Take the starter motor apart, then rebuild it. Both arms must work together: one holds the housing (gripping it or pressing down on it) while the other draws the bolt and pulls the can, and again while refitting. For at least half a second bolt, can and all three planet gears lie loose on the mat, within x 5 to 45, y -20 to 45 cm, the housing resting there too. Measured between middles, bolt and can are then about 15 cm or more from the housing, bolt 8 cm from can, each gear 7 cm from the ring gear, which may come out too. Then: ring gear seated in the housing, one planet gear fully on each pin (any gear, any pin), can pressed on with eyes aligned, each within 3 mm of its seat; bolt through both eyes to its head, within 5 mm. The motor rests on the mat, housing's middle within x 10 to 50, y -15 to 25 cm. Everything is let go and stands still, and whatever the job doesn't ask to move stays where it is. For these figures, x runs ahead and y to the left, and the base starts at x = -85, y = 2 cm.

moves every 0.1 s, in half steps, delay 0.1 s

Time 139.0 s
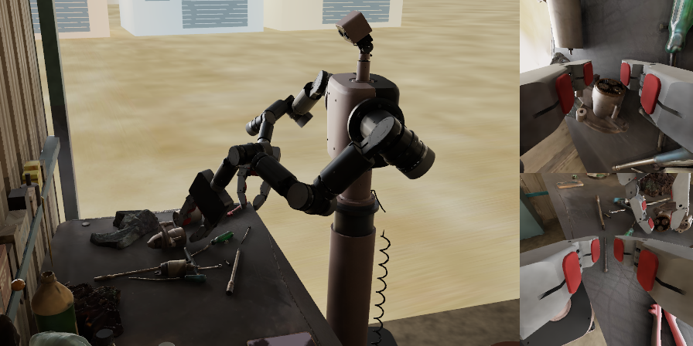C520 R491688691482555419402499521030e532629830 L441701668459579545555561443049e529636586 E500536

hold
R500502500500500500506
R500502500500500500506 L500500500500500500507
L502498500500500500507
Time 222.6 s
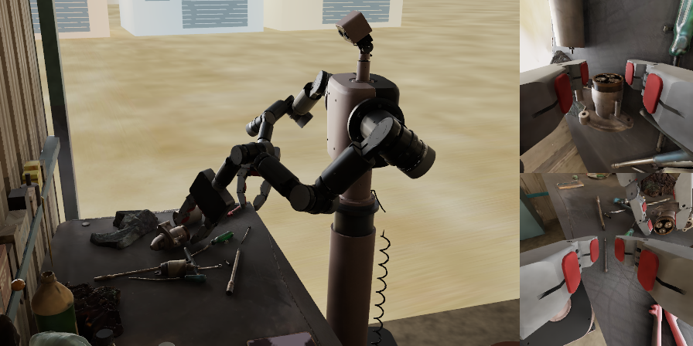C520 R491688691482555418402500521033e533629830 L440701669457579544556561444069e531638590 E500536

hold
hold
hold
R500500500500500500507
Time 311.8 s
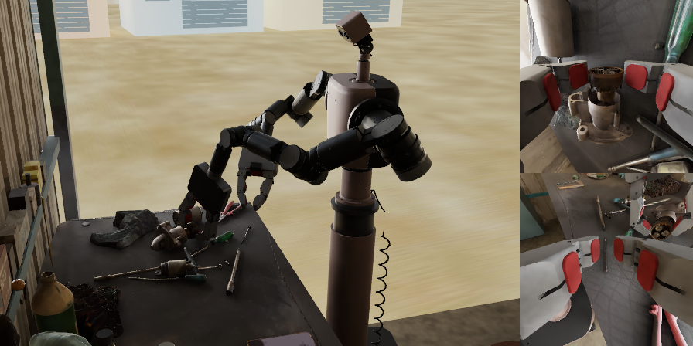C520 R491688691482555418402500521028e532629830 L443704672468589531564545438026e525616604 E500536

hold
R500502500500500500506
hold
hold
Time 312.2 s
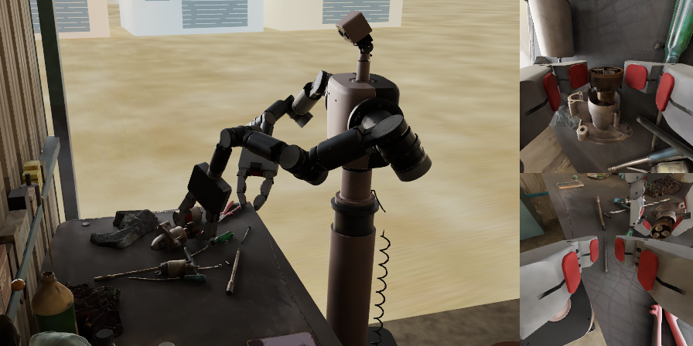C520 R491688691482555418402499521033e532629830 L443704672468589531564545438026e525616604 E500536

hold
hold
hold
R500500500500500500507
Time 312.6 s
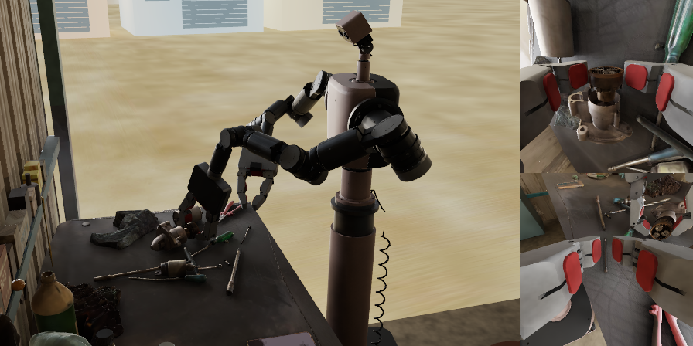C520 R491688691482555418402499521028e532629830 L443704672468589531564545438026e525616604 E500536

hold
hold
hold
hold
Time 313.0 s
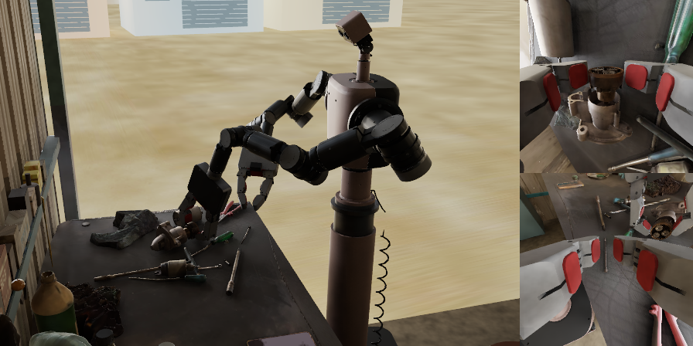C520 R491688691482555418402500521027e532629830 L443704672468589531564545438026e525616604 E500536

hold
R500500500500500500506
hold
hold
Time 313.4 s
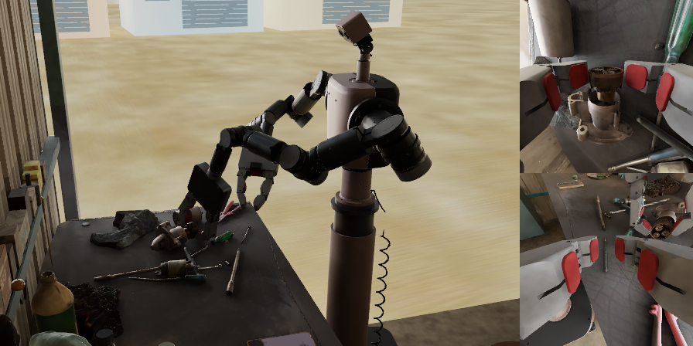C520 R491688691482555418402500521033e532629830 L443704672468589531564545438026e525616604 E500536

hold
hold
hold
R500500500500500500506
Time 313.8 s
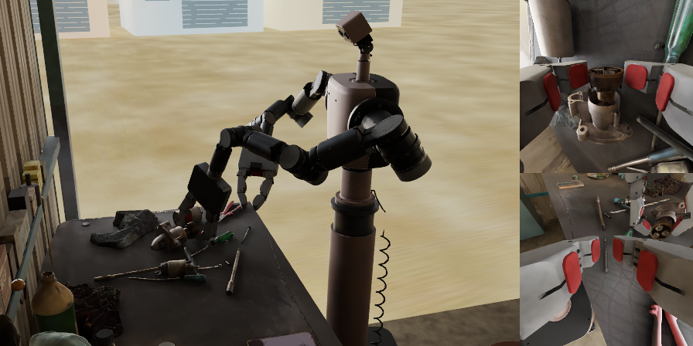C520 R491688691482555418402500521030e532629830 L443704672468589531564545438026e525616604 E500536

hold
hold
hold
hold
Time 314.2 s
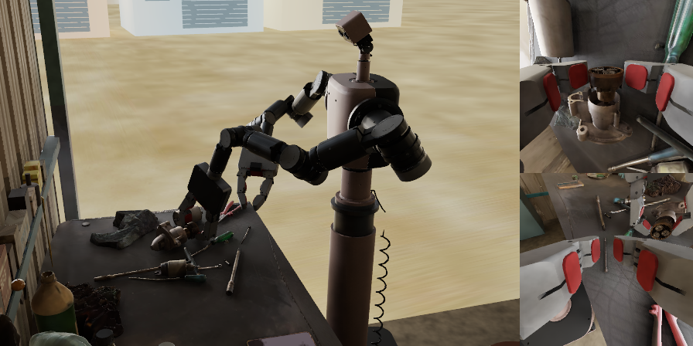C520 R491688691482555418402500521027e532629830 L443704672468589531564545438026e525616604 E500536

R500500500500500500505
R500502502502500500506
hold
hold
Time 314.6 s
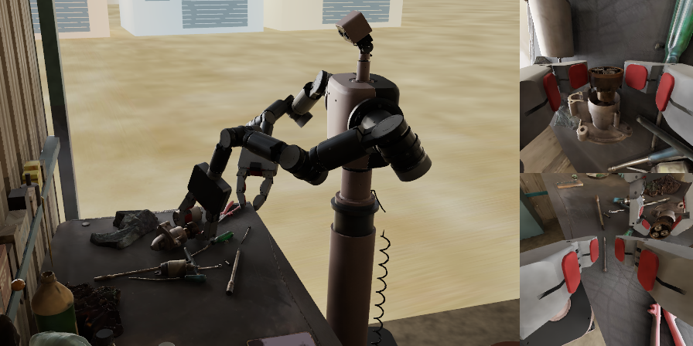C520 R491688691482555419402499521034e532629830 L443704672468589531564545438026e525616604 E500536

hold
hold
L505498507
R500500500500500500506 L511496511
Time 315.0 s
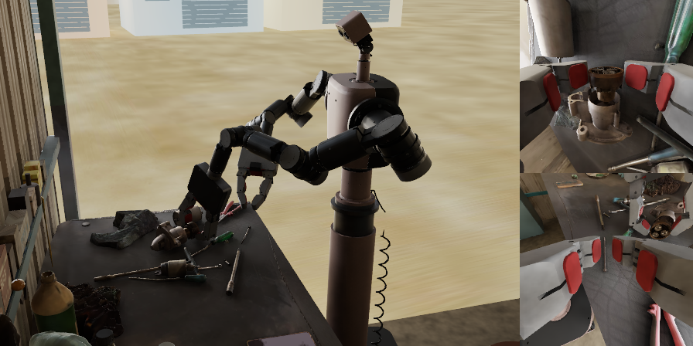C520 R491688691482555419402499521027e532629830 L443704672468589531564545438026e525616604 E500536

R500500500500500500505 L513496515
L513494515
L509486511502500502490
L507480509505500507490
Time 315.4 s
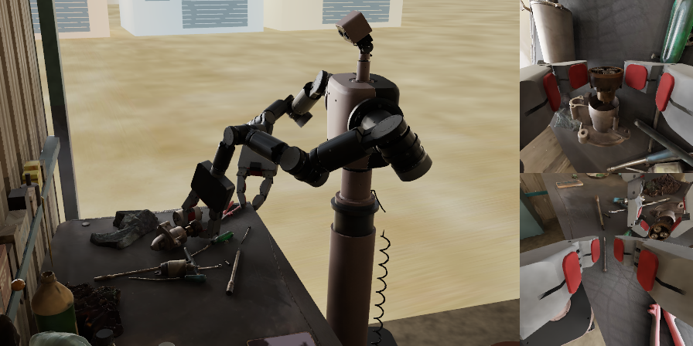C520 R491688691482555419402499521028e532629830 L446702675468589532564545438026e525618603 E500536

L507476507509502509490
R500500500500500500506 L506474505509502509490
R500500500500500500506 L502486502e507524493
Le505510506
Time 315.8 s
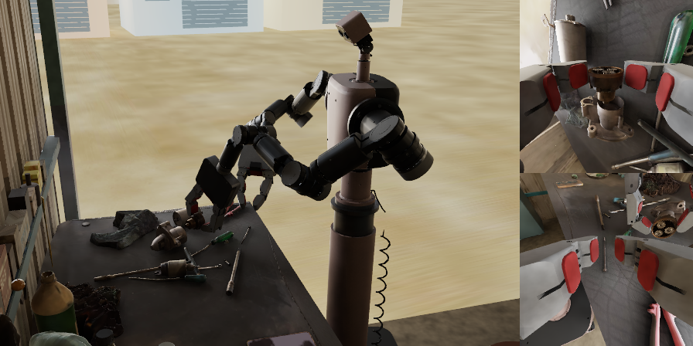C520 R491688691482555419402499521033e532629830 L447697677463585537561552440026e526626598 E500536

hold
hold
hold
R500500500500500500507
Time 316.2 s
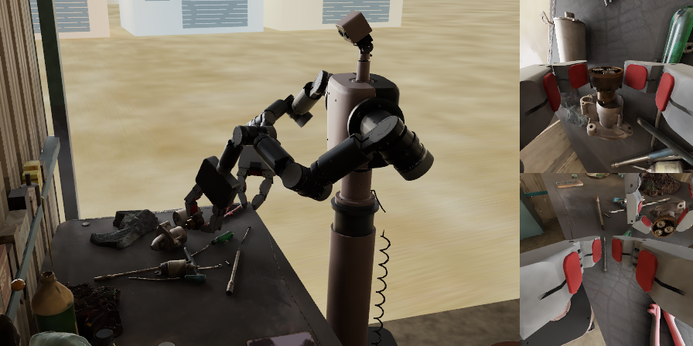C520 R491688691482555419402499521027e532629830 L447697676463585537561552440026e526627598 E500536

R500500500500500500506
hold
hold
hold
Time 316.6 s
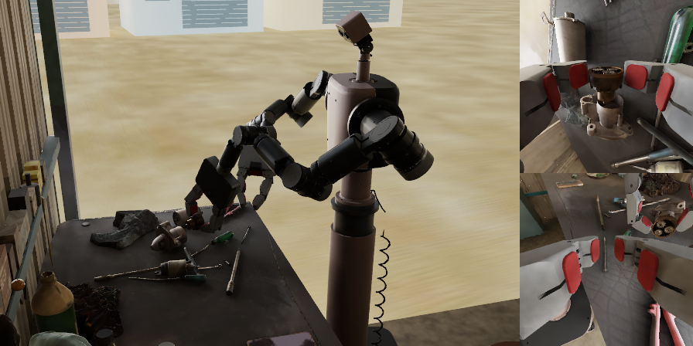C520 R491688691482555419402499521030e532629830 L447697676463585537561552440026e526627598 E500536

hold
hold
R500500500500500500506
R500500500500500500505
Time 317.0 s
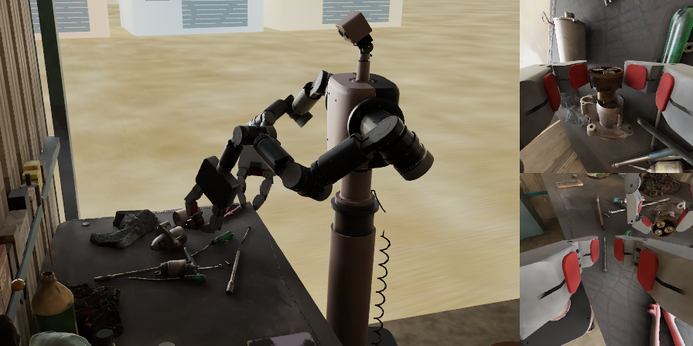C520 R491688691482555419402499521032e532629830 L447697676463585537561552440026e526627598 E500536

hold
hold
hold
hold
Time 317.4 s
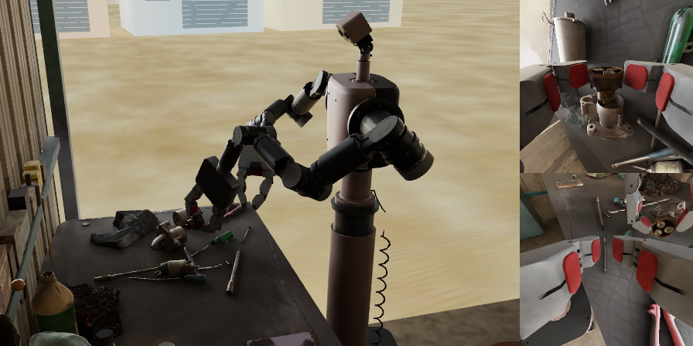C520 R491688691482555419402499521026e532629830 L447697676463585537561552440026e526627598 E500536

R500502500500500500506
R500502500500500500505
hold
hold
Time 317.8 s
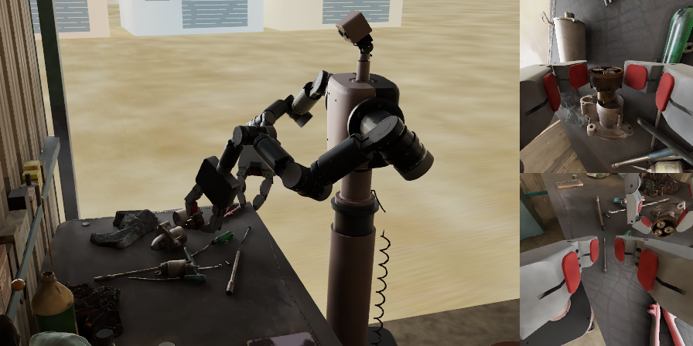C520 R491688691482555419402499521032e532629830 L447697676463585537561552440026e526627598 E500536

hold
hold
R500500500500500500505
R500500500500500500506
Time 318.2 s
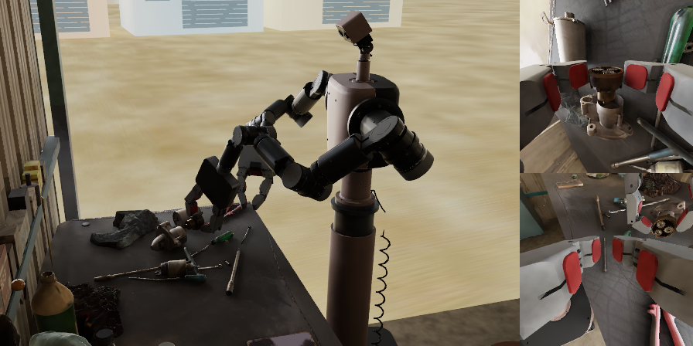C520 R491688691482555419402499521029e532629830 L447697676463585537561552440026e526627598 E500536

hold
hold
hold
hold
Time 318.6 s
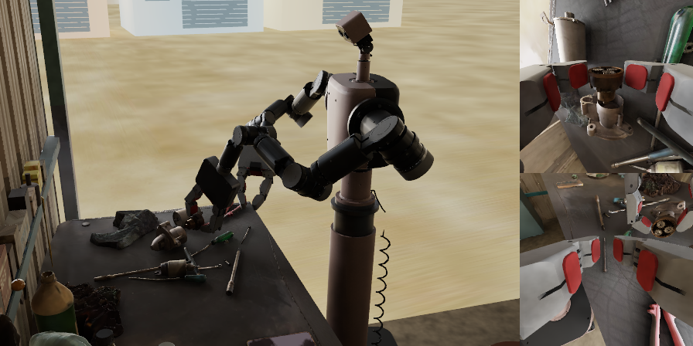C520 R491688691482555419402499521028e532629830 L447697676463585537561552440026e526627598 E500536

R500500500500500500505
R500500500500500500506
hold
hold
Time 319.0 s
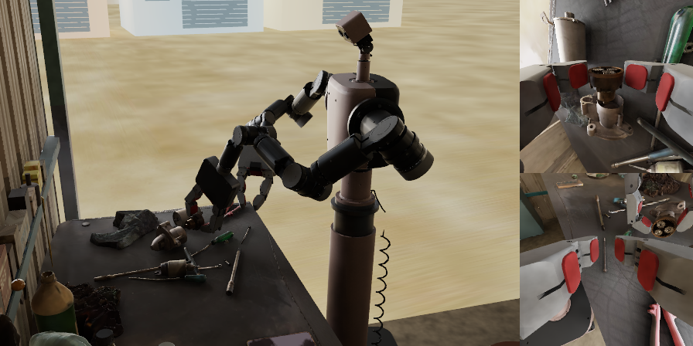C520 R491688691482555419402499521032e532629830 L447697676463585537561552440026e526627598 E500536

hold
hold
R500500500500500500506
R500500500500500500506
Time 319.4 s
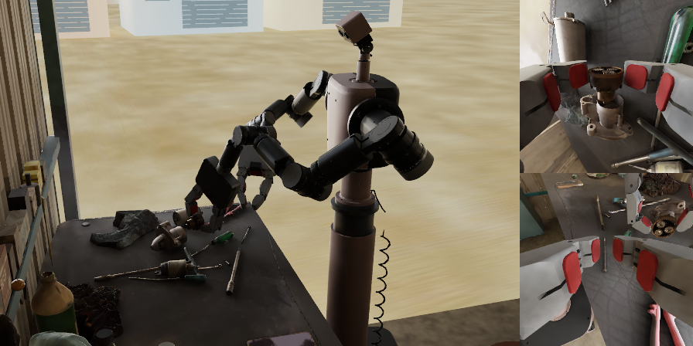C520 R491688691482555419402499521030e532629830 L447697676463585537561552440026e526627598 E500536

hold
hold
hold
hold
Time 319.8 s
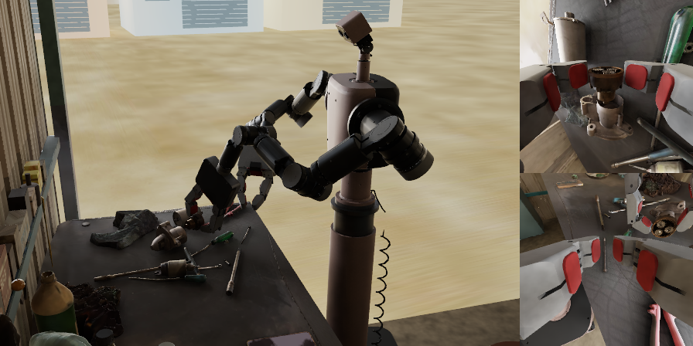C520 R491688691482555419402499521027e532629830 L447697676463585537561552440026e526627598 E500536

R500500502500500500505
R502500500500500500506
R500502500
hold
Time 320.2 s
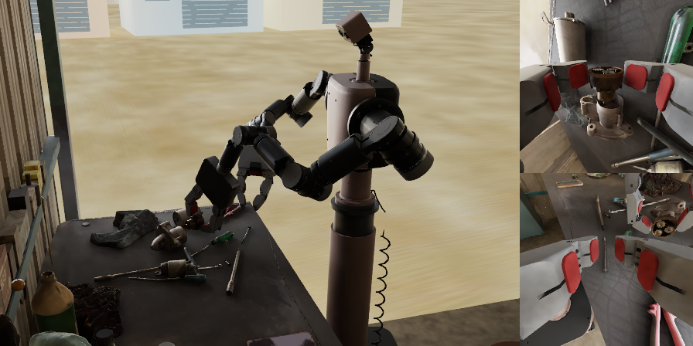C520 R491688691482555419402499521033e532629830 L447697676463585537561552440026e526627598 E500536

hold
hold
hold
R500500500500500500506
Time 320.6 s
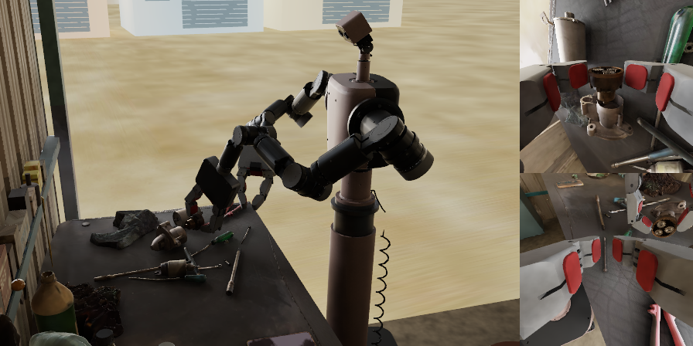C520 R491688691482555419402499521028e532629830 L447697676463585537561552440026e526627598 E500536

R500500500500500500505
hold
hold
hold
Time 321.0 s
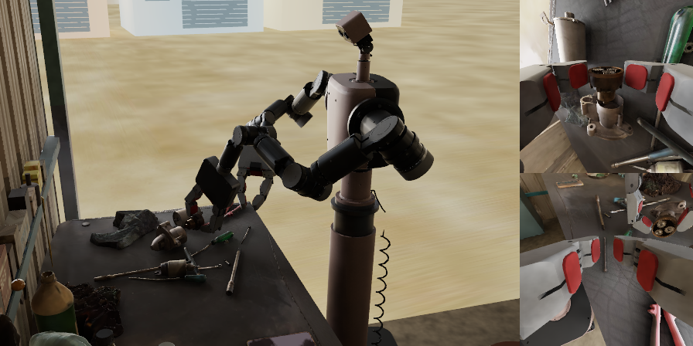C520 R491688691482555419402499521027e532629830 L447697676463585537561552440026e526627598 E500536

hold
R500500500500500500506
hold
hold
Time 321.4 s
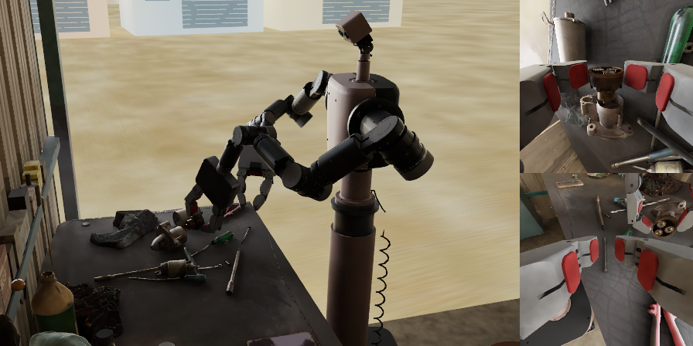C520 R491688691482555419402499521033e532629830 L447697676463585537561552440026e526627598 E500536

hold
hold
hold
R500500500500502500506
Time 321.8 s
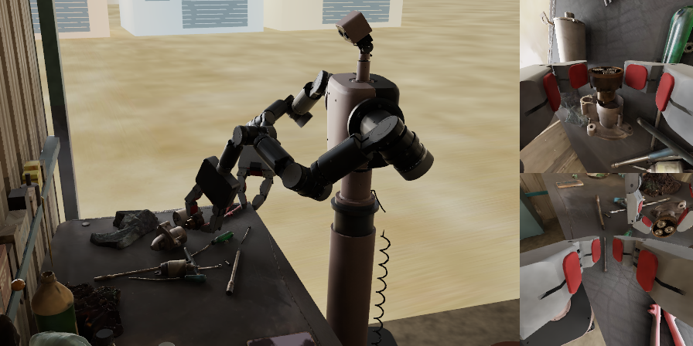C520 R491688691482555419402499521030e532629830 L447697676463585537561552440026e526627598 E500536

hold
hold
hold
hold
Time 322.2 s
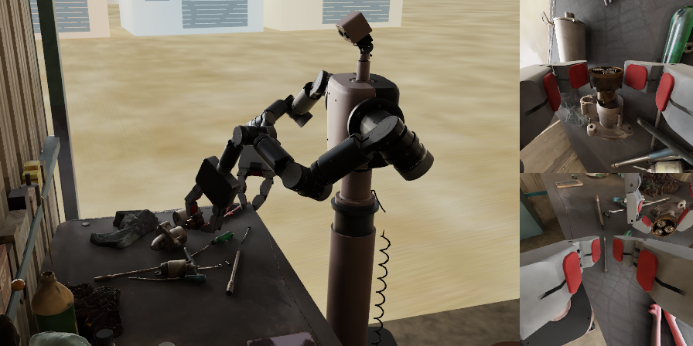C520 R491688691482556419402499522026e532629830 L447697676463585537561552440026e526627598 E500536

R500500500500500500506
R500500500500500500506
hold
hold
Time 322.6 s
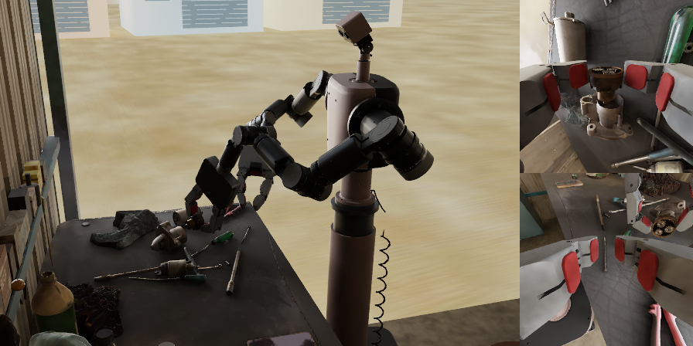C520 R491688691482555419402499522033e532629830 L447697676463585537561552440026e526627598 E500536

hold
hold
R500500502500500500505
R500500500500500500506
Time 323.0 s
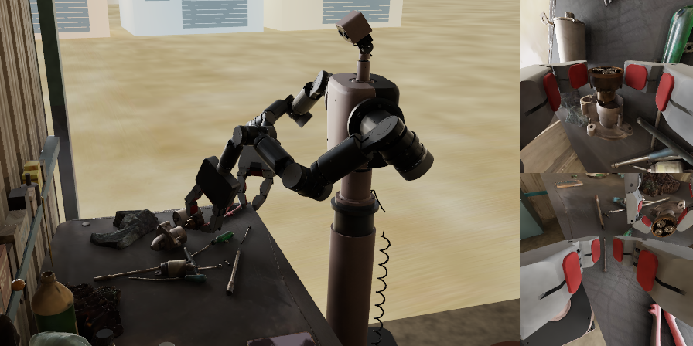C520 R491688691482556419402499522030e532629830 L447697676463585537561552440026e526627598 E500536

hold
hold
hold
hold
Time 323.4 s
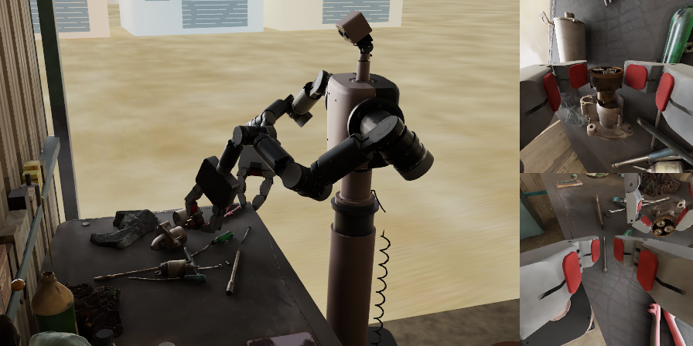C520 R491688691481556419402499522028e532629830 L447697676463585537561552440026e526627598 E500536

hold
R500500500500500500506
R500500500500500500505
hold
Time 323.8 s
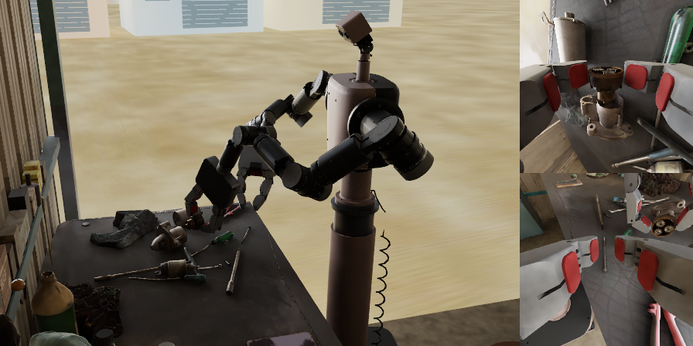C520 R491688691481556419402499522033e532629830 L447697676463585537561552440026e526627598 E500536

hold
hold
hold
R500500500500500500506 L505494508500504500490
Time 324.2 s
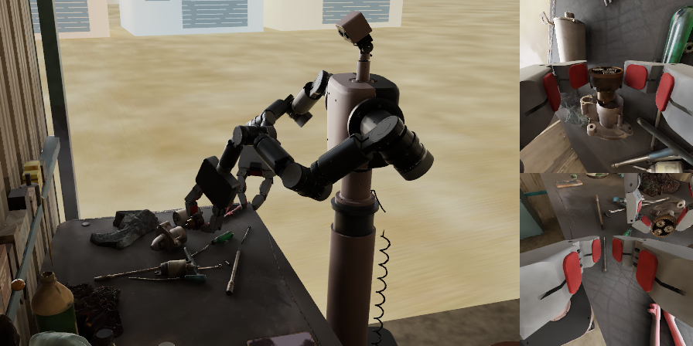C520 R491688691481556419402499522027e532629830 L447697676463585537561552440026e526627598 E500536

R500500500500500500505 L513486517498508500490
L516480523498514502490
L518478530498520504490
L518490530495528508490
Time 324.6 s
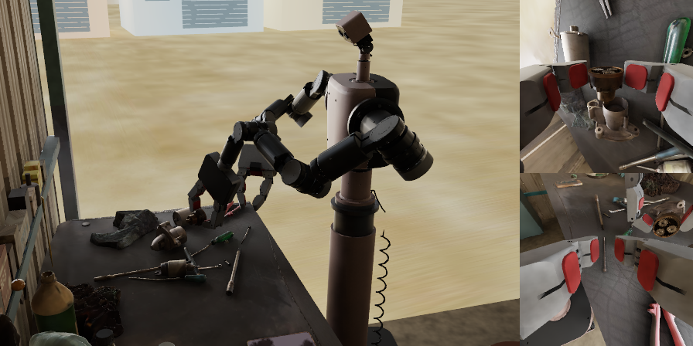C520 R490688691481556419402499522031e532629830 L450694680465586538555552435026e526625599 E500536

L518498530491534513490
L516508525489534515490
R500500502500500500506 L514514523488536517490
R500500502500500500506 L511514515488538519490e508518505
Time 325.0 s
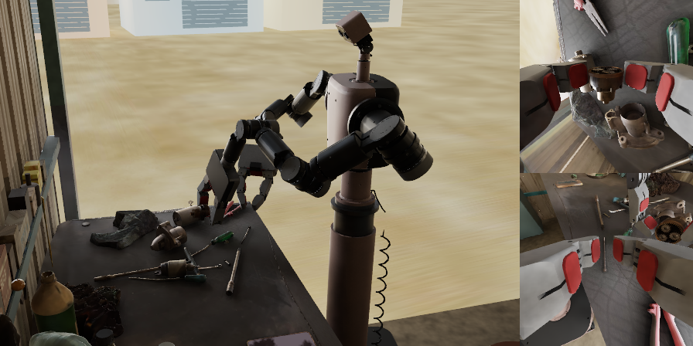C520 R491688691481556419402499522030e532629830 L453694687467585542530551420026e525623600 E500536

L507512509486538519490e508518505
L507510509486540519490
L505510506486542523490
L502512502484542523490
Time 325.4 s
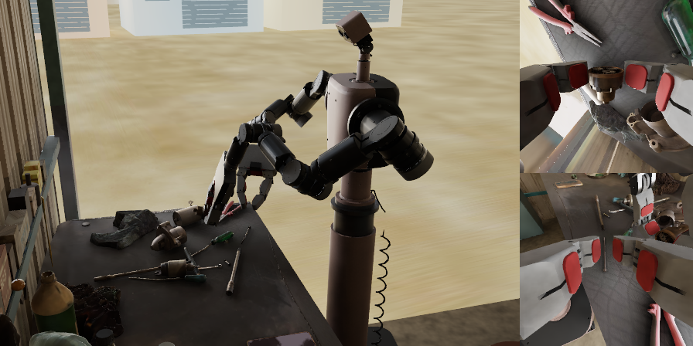C520 R491688691481556419402499522025e532629830 L456696690467584544495544411026e526626600 E500536

R500500500500500500507 L502514500484542523490e508520503
L498510500486540525490e512526503
L502510502486540523490
L502508500484542523490
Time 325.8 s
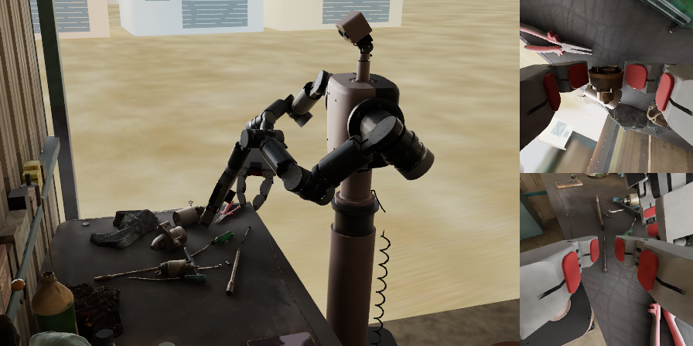C520 R491688691481556419402499522032e532629830 L456699690466583544458529414026e527630599 E500536

L500508498484542523490
L498508498494528524490e521548484
R500500500500500500506 L498506498506516523490e538582473
R500502500500500500505 L506510501510512521490
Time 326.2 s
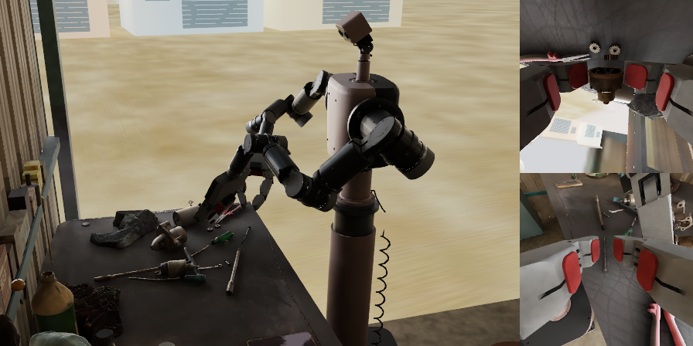C520 R491688691481556419402499522029e532629830 L455699691464580547434514426026e528633596 E500536

L504510496510512523490
L504510496510512523490
L502512496510512521490
L504514496510512521490
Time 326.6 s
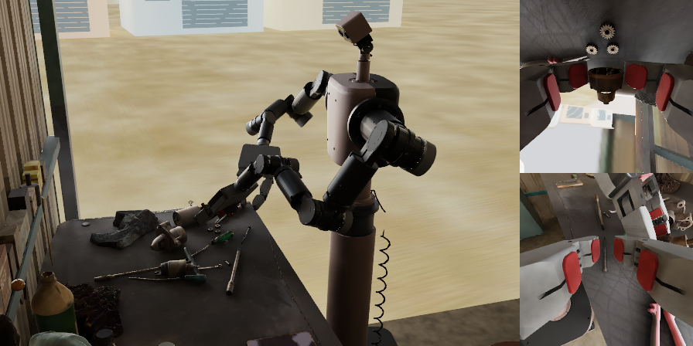C520 R491688691482556419402499522030e532629830 L456700690456569557426507433026e537647586 E500536

L502510496510512523490e542538453
R500500500500500500507 L502508496505506512490
R500500500500500500505 L502508494
hold
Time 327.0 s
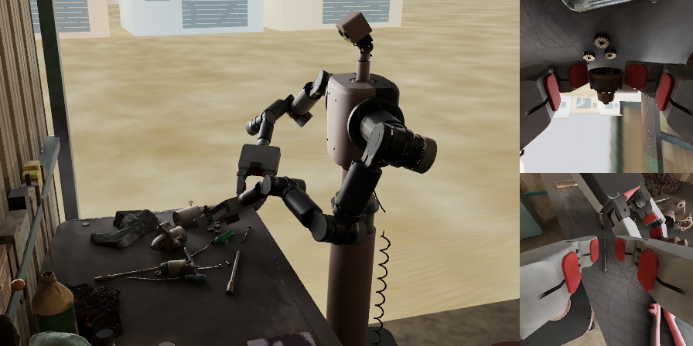C520 R491688691482556419402499522033e532629830 L456703689451559565420500440026e545654577 E500536

hold
hold
hold
R500500500500500500506
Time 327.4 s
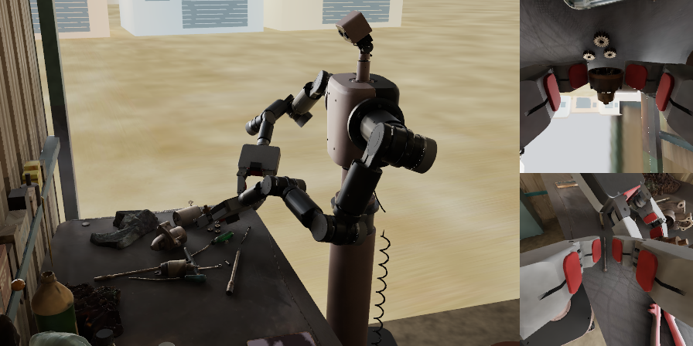C520 R491688691482556419402499522026e532629830 L456702689451559565420500440026e545655577 E500536

R500500500500500500506
hold
hold
hold
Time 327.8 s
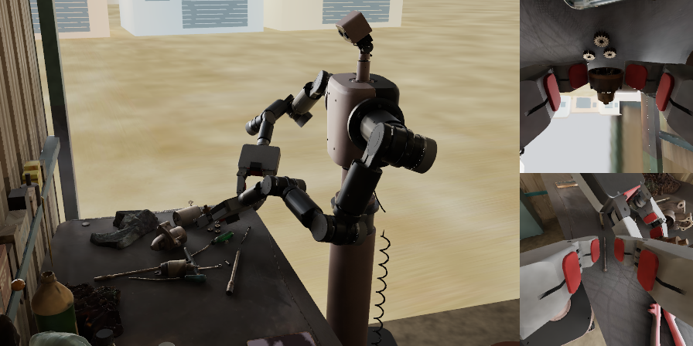C520 R491688691482556419402499522030e532629830 L456702689451559565420500440026e545655577 E500536

hold
R500500500500500500505
R500500500500500500506
hold
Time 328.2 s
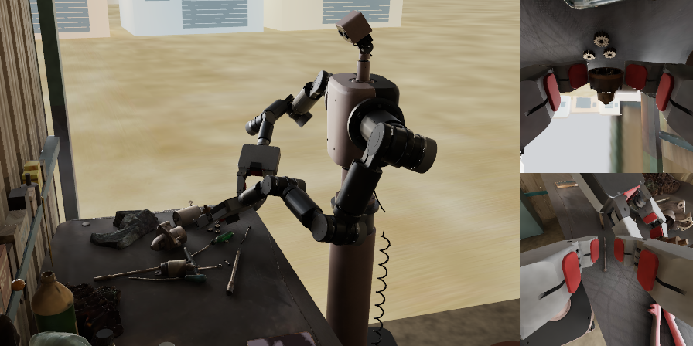C520 R491688691482556419402499522032e532629830 L456702689451559565420500440026e545655577 E500536

hold
hold
hold
hold
